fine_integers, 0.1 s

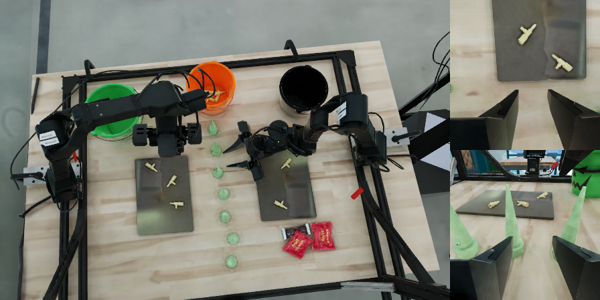R 35 -32 52, -14 96 -26, 99 14 -1, 40. L 82 141 98, -26 14 -95, 4 99 14, 29. Camera -194 -6 1035, 25 -2 -97, -11 -99 -1
3537,-3185,5158,-12794,-14737,-9750,4022,8185,14087,9776,-377,-28677,-2058,2890

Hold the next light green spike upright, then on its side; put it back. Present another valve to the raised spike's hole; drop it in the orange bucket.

4243,-3432,5180,-12939,-14765,-9846,4046,6887,14661,9172,-2146,-28285,-2295,3038
